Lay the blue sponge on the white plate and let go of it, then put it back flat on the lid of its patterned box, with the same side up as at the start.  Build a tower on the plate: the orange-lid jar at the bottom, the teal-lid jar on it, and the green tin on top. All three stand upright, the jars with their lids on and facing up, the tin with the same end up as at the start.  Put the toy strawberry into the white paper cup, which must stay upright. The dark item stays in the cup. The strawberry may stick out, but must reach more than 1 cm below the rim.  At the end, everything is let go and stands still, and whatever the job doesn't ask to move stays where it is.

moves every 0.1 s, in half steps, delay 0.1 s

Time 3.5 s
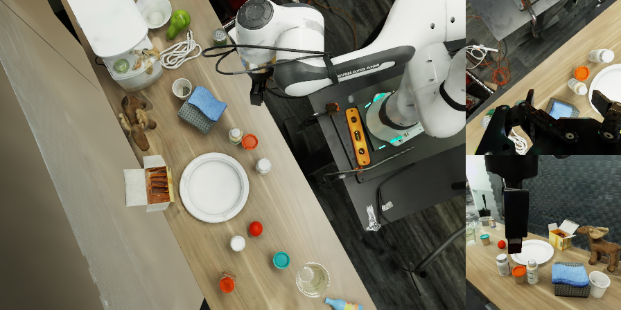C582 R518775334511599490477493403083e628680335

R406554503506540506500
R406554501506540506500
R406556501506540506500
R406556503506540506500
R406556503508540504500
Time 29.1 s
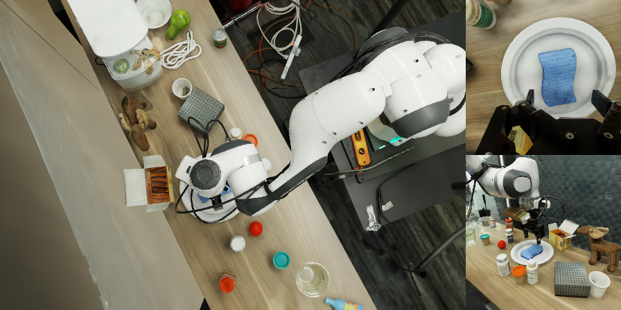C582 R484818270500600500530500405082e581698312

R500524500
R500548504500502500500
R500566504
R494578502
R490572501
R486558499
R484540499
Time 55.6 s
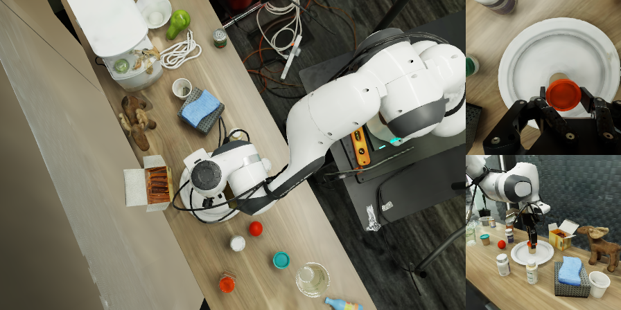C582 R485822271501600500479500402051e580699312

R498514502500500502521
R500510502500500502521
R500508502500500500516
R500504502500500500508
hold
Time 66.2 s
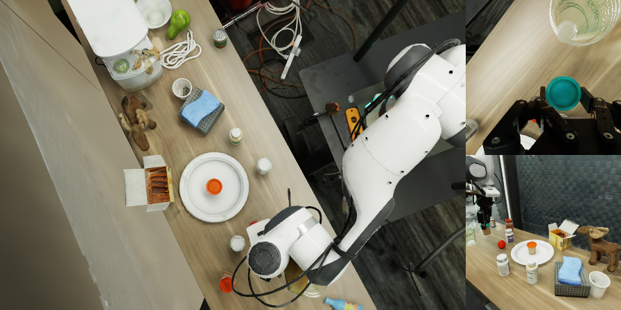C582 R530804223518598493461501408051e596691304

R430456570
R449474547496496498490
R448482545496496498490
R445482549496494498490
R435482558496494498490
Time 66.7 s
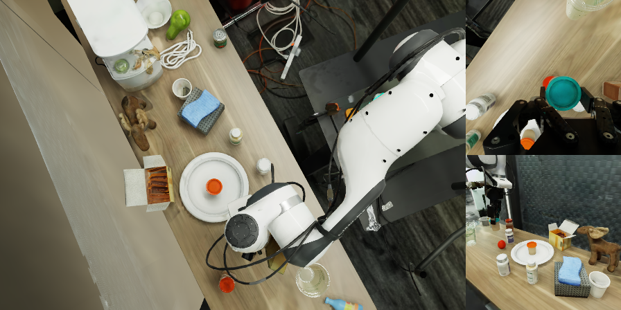C582 R519796236518598493460501408051e596689309

R443484547496494498490
R439488549496494498490
R437492550496494498490
R429496556496494500490
R436500544496494500490
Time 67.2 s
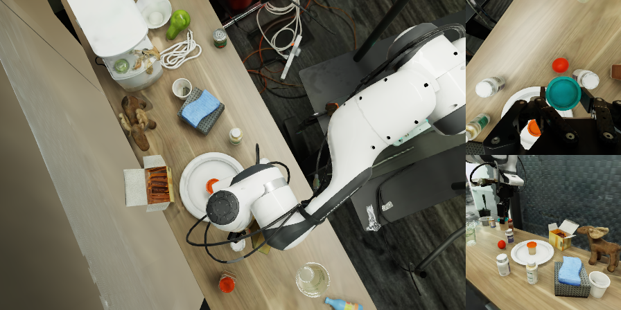C582 R509793248519598493459501409051e594690311

R433504548496494500490
R431506550498492498490
R423506556498492498490
R432506546496494498490
R432512546496494500490
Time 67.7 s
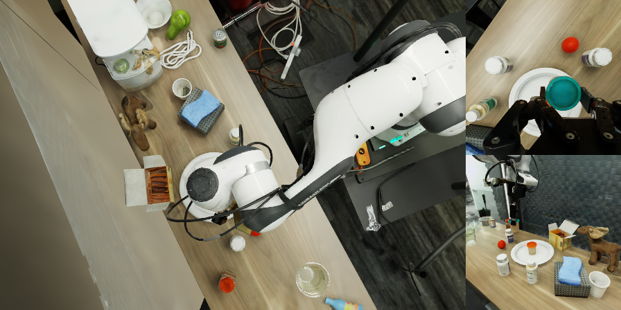C582 R499793259519598493460501409051e590691313

R436518542496494500490
R440520539496492500490
R444520535496492498490
R450518529496494498490
R463512516498494500490
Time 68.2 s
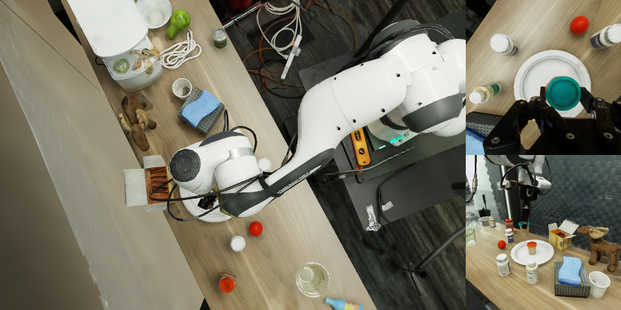C582 R491796268519598493460501409051e586694314

R468516508496494500490
R474518503496492500490
R476520503496492500490
R474522505496494500490
R474522505496494500490
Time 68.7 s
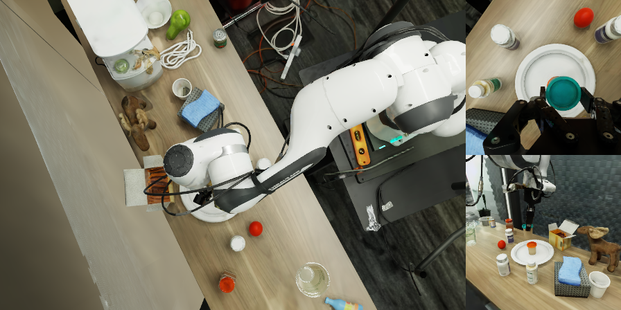C582 R488798270520598493460502408051e583696314

R472522506496494502490
R472522506496494502490
R474516501496494502490
R474512499496494504490
R476508497496494504490
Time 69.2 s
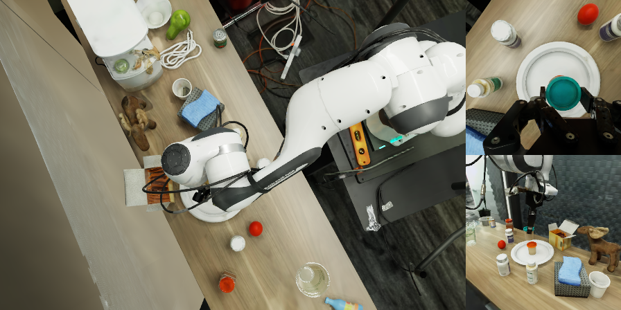C582 R488801272521598494460502408051e581697313

R476506497496494504490
R476506497494494504490
R476506497494494504490
R480506497496496504490
R486506497
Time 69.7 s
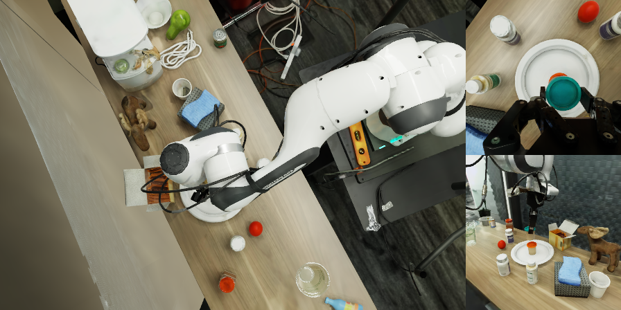C582 R486801272520598493462501408051e581698313

R494504494
R498502494
R502498496
R502498496
R504498496
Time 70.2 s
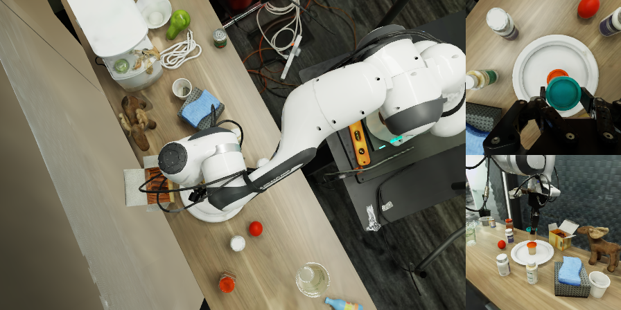C582 R484802272519598493463500407050e580698313

R504498498
R504498498
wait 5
R504512498
R506524494
R506534494
R506540496
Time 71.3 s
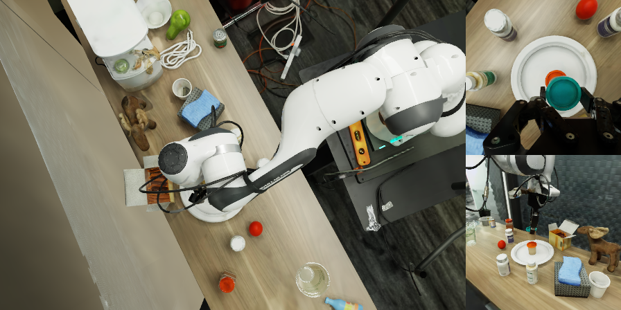C582 R484803271519598492463500407050e579699313

R504538498
R504530500
R502520500
R504514500
R504510500
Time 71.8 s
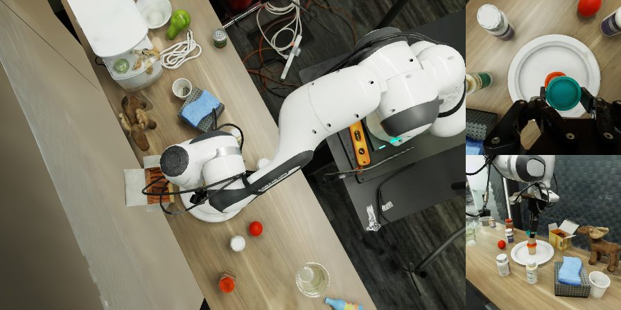C582 R484808270519598492462500407050e578700313

R504510500
R504510500
R504512500
R504510500
R502508500
R502506498
R500506498
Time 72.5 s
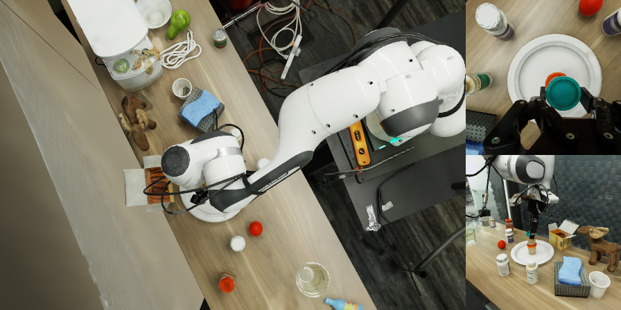C582 R485809270519598492462500407050e578700313

R500506498
R500504500
R500504500
hold
R500504500
hold
R500504500
R500504498
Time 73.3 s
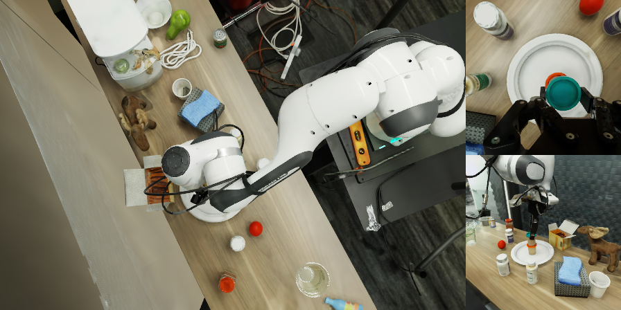C582 R485810270519598492462500407050e578700312

R502502500500500500522
R502502500500500500522
R502502500500500500522
R500502500500500500516
R500502500500500500508
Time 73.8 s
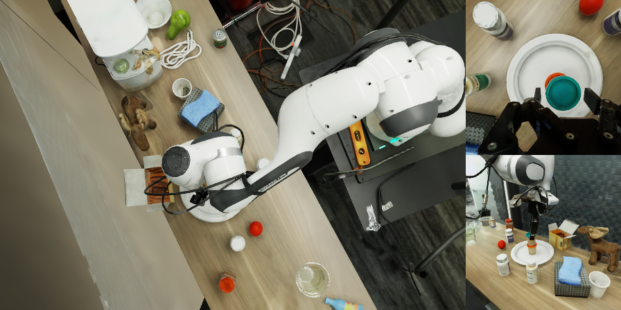C582 R485810270519598492462500407068e578700312

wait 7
R500476500
R500452502
R502422536500496500500
R506396570500492498500
R509406596500490498500
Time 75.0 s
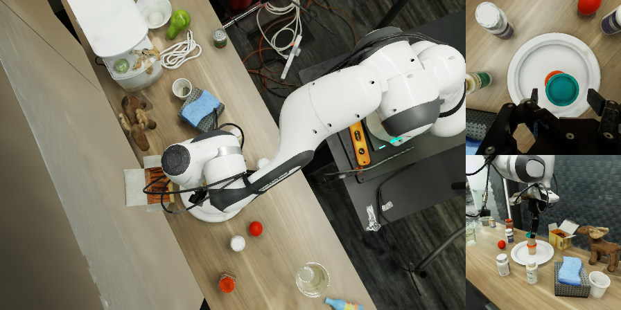C582 R484806272518598492462499407072e579699313

R512428608500490496500
R516454611502490496500
R521478587502492496500
R525490585502490496500
R525494587502490496500
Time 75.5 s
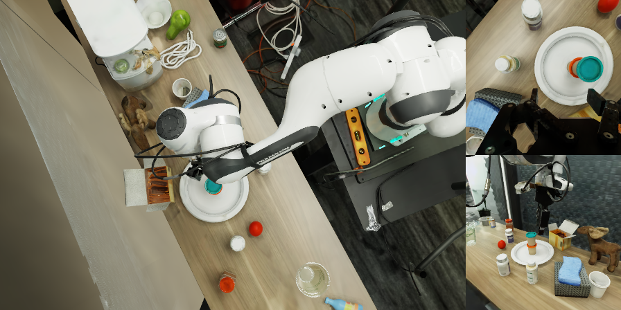C582 R483796289518598492466498406072e583695319

R526494599504488496500
R523492585504490498500
R521492589504490498500
R521494593504490498500
R522496601504488498500
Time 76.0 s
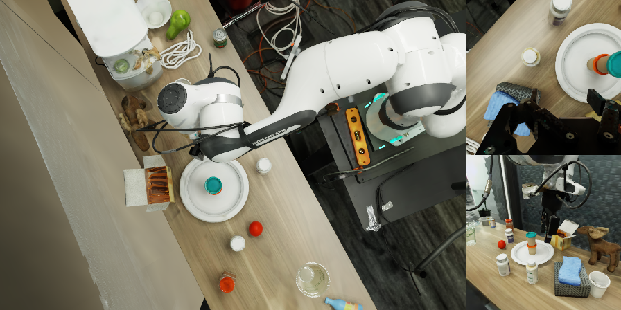C582 R484797303519598492470498405072e585693322

R519496587504490498500
R519496587504490500500
R517498591504488500500
R518498599504488500500
R515498583502490500500
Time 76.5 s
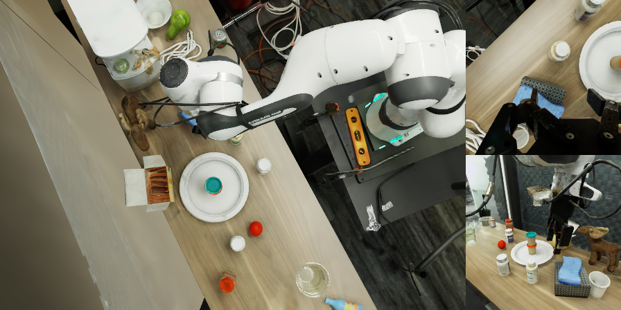C582 R485799319520598493475499403072e585693326

R515498585502490500500
R513500589504490502500
R513502597504488502500
R513500581504490502500
R513500583504490502500
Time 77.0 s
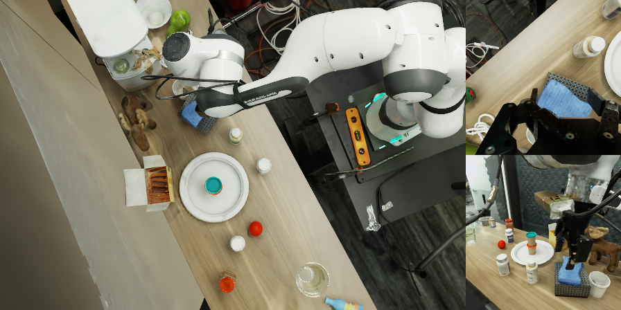C582 R486801334521598494479498402072e585693329

R511500588504488500500
R509502598504488500500
R509502584502490500500
R507506588504490500500
R503510590504488500500
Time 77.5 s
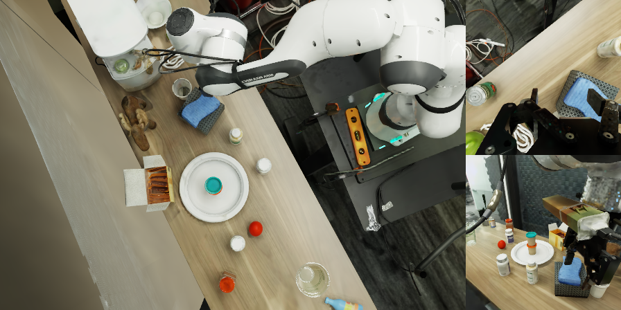C582 R488801349520598494483498402072e585693333

R501512598504488500500
R501510582504490500500
R499510588504490500500
R495508592504488500500
R494508601504488500500
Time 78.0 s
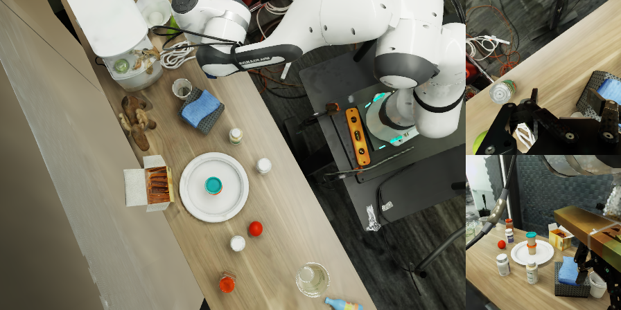C582 R490804363520598495487498401072e584694336

R493506587504490498500
R491510589504490498500
R491510585504490498500
R491510583506490498500
R490510577506490498500
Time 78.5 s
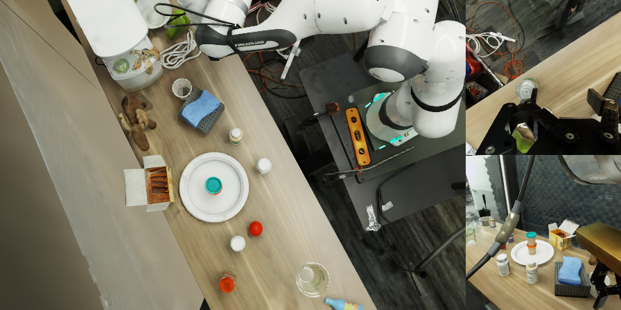C582 R490806378520598496491497400072e582696340

R490508567504490498500
R489504547504492498500
R490504541504494498500
R490504537504494498500
R492504535504496498500
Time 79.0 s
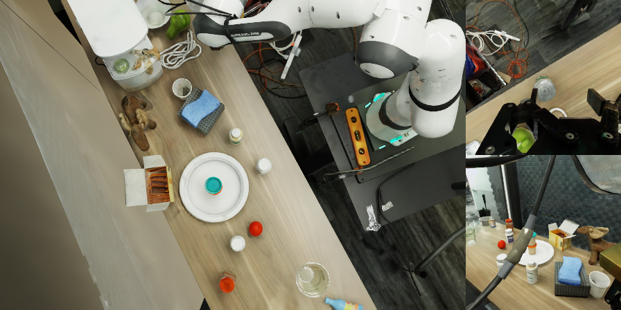C582 R490808386520598497494498400072e579698342

R492504536
R492506536
R492506536504496500500
R492506536504494500500
R494504528
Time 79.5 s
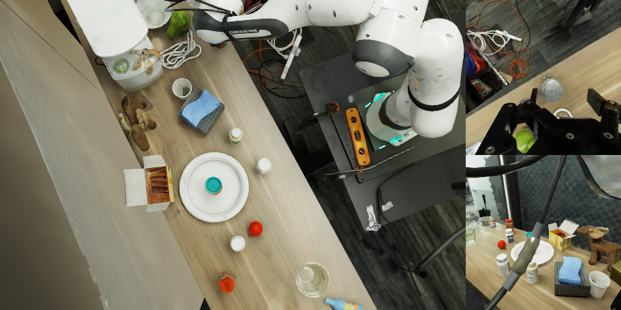C582 R490810389520598497494498400072e578699343

R493500522
R493498518
R493496518
R493496518
R493498514
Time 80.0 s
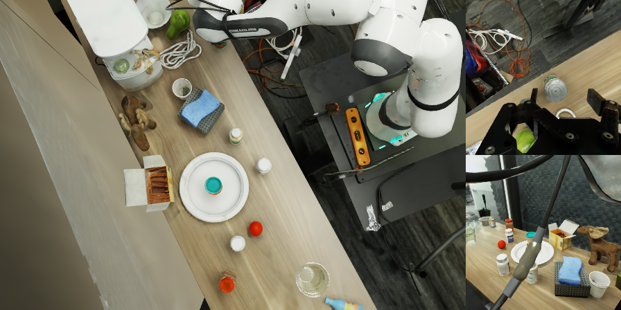C582 R490810391520598498495499400072e578699344

R494500508
hold
hold
R504498496
R504496496
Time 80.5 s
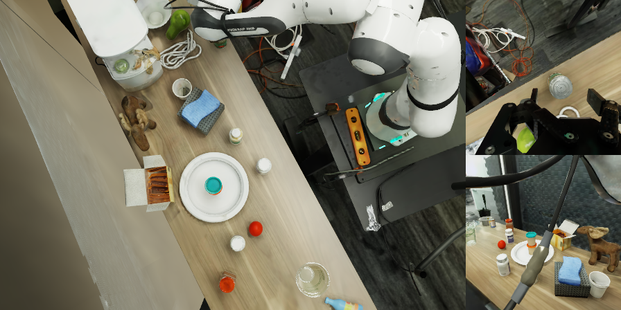C582 R489810393520598500497500400072e577700345

R506496498
R506496498
R504498498
R504498498
hold
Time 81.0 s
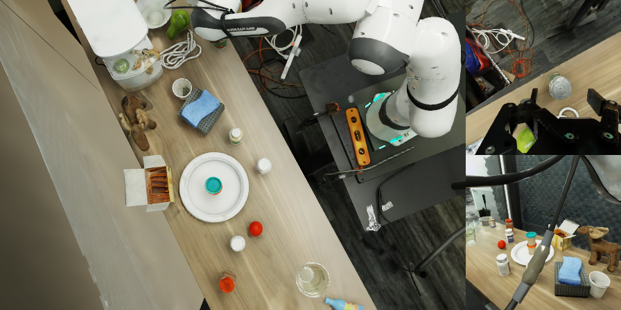C582 R489810393521598499497500400072e576701345

hold
R498522498
R494548498
R494568498
R492584500
R490576501
R492562500
R492540498
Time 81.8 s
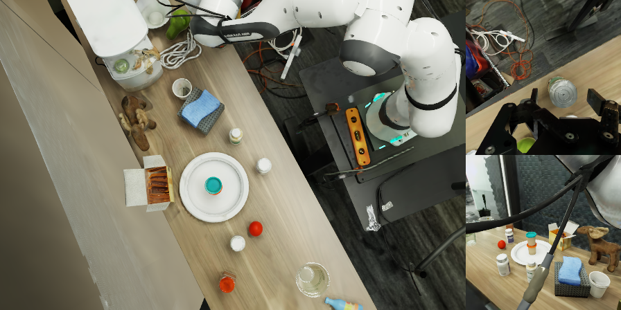C582 R490820393523597500497500400072e573704345

R492524498498504506500
R492514498498504506500
R492510498498504506500
R492510496498504506500
R492510494498504506500
R490510495498502506500
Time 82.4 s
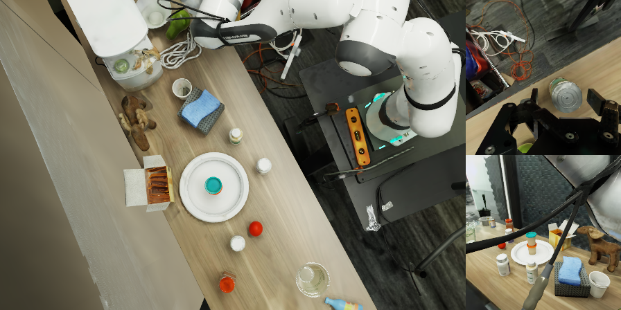C582 R490823393523597500497500400072e572705346

R494510496
R498510496
R502506498
R502504498
R502500500500500500490
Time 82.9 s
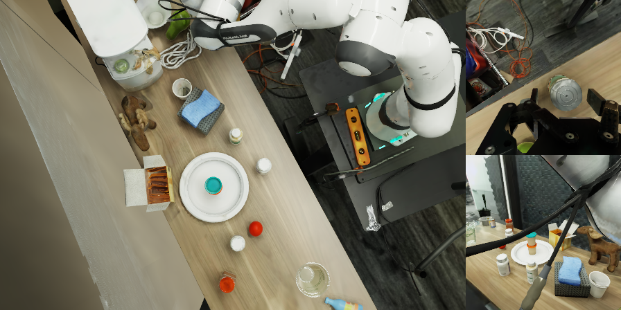C582 R488824393521598499496500400072e572706346

R500498500500500500490
R500498500500500500491
hold
hold
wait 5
R500498500500500500460
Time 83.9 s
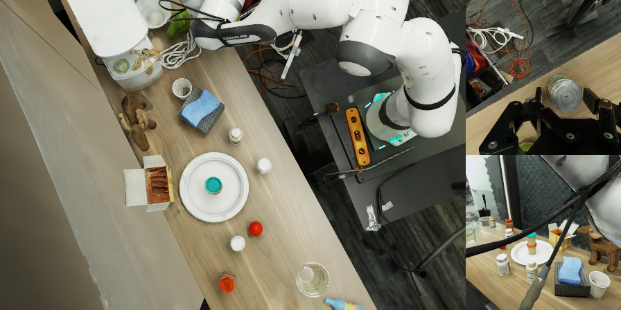C582 R488824393521598499496500400062e572706346

R500498500500500500460
R500498500500500500460
R500498500500500500460
R500498500500500500460
R500498500500500500460
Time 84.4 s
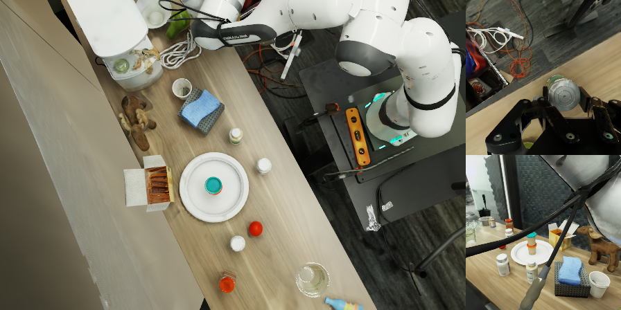C582 R488824393521598499496500400043e572705346

R500498500500500500460
R500498500500500500460
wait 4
R502478498
R502456498
R503422476500496500490
R503392454500494498490
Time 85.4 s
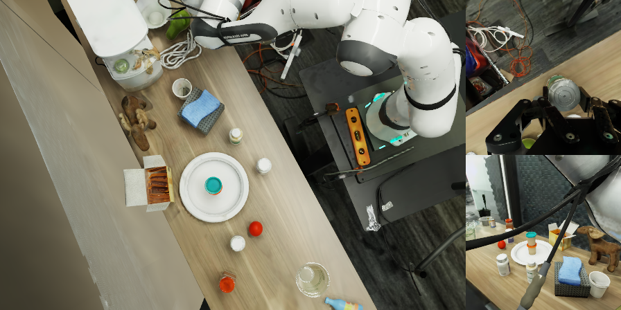C582 R488821393520598499496500400043e573704345

R505388416500490496490
R506394390502488496490
R510422383504488496490
R516450391506490494490
R521468401506494494490
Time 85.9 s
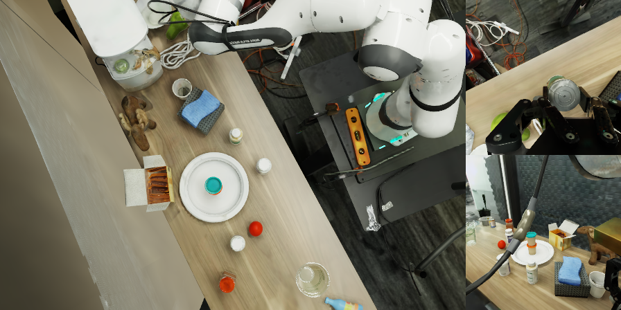C582 R485803376518598498503497400043e580697340

R523484437506498494490
R523488441506498494490
R521486437508498494490
R518484423508496494490
R517486437508498494490
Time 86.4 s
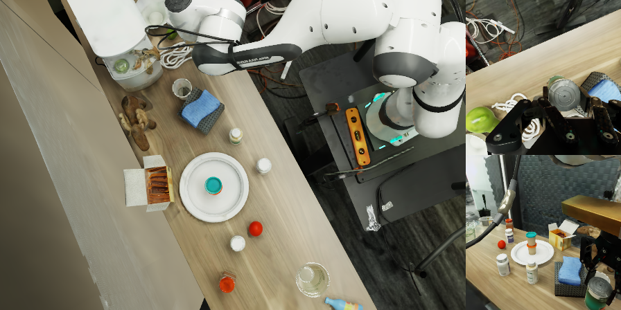C582 R485799361519598498508497400043e584694336

R516486433508496496490
R516486431508496496490
R518486421508496496490
R517488439508498496490
R517488437508498496490
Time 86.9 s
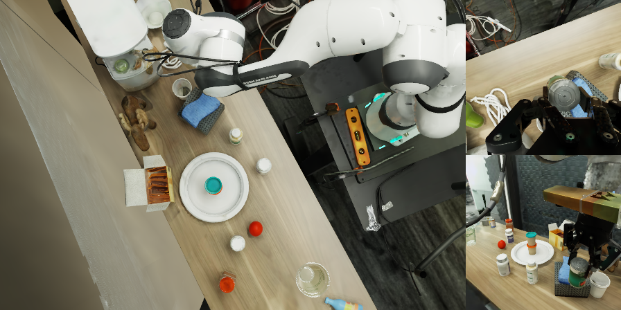C582 R485796346519598499512497401043e586692332

R516488435508498496490
R514486423508496496490
R515490441508498496490
R513488437508498496490
R512488435508498496490
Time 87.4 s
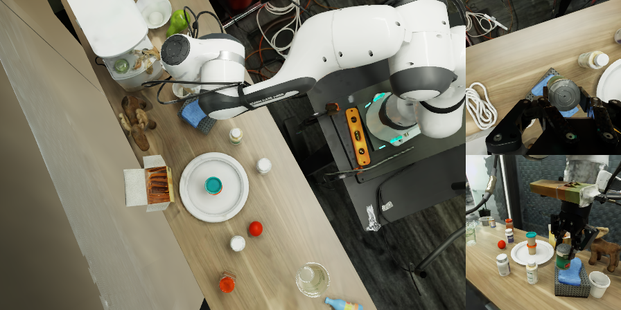C582 R485794332519598500516497401043e587691329

R510486425508496496490
R509488443508498496490
R507486440508498498490
R502484436508498498490
R502482424508498498490
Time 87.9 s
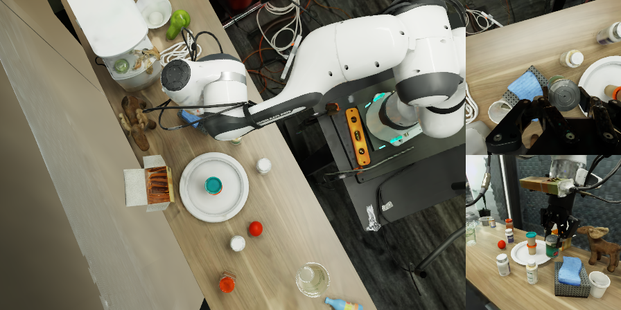C582 R486793318519598500520496402043e588691326

R501484442508498496490
R499484438508498496490
R496486434508498496490
R494486424508498498490
R493492440508498498490
